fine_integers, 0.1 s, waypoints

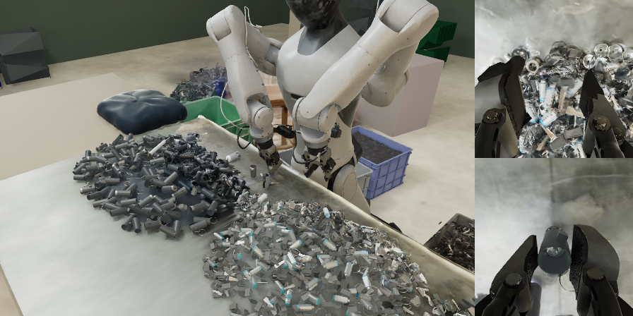R 197 -22 39, -34 4 -94, 11 99 0, 27. L 241 217 136, -33 -7 -94, -20 98 0, 42. Camera 1087 793 761, -57 -65 -49, -75 66 0
19695,-2239,3916,-1536,-27908,-255,2657,24066,21729,13556,2843,-27800,459,4216

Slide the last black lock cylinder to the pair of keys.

19915,-1330,3799,-1495,-27881,-233,0,24047,21688,13492,2856,-27806,458,4154
